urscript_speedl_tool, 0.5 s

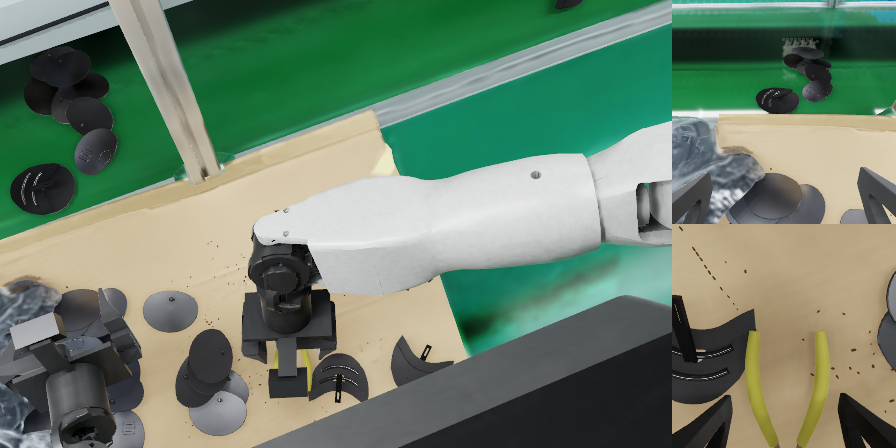R -55 973 172, 2 94 -35, -100 1 -5, 66. L -303 846 192, -35 37 86, 93 1 38, 89. Camera 989, 0 94 33, 100 0 0

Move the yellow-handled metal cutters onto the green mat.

speedl(in_tool([-0.002, 0.001, 0.000, 0.00, 0.00, 0.00]), a=5) # right
rq_move(249) # right
speedl(in_tool([0.000, 0.000, 0.000, 0.00, 0.00, 0.00]), a=5) # left
rq_move(1) # left
